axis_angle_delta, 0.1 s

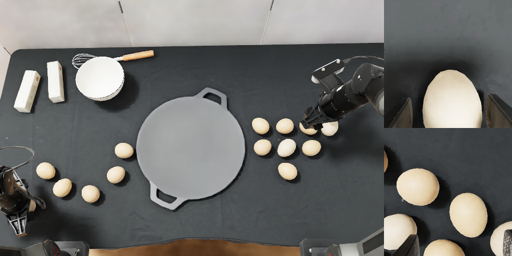R 344 -309 93, 10 17 -98, 50 -86 -9, 59. L 136 426 25, -7 16 -99, 94 35 -1, 54. Camera -2 -8 866, 38 2 -92, -1 -100 -2

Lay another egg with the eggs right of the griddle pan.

right position: 2.9 0.4 -0.2; rotation: 0.08 0.94 -0.34 6.1; gripper: 5.8
left position: 0.0 0.0 0.0; rotation: 0.40 -0.77 0.50 0.1; gripper: 4.8
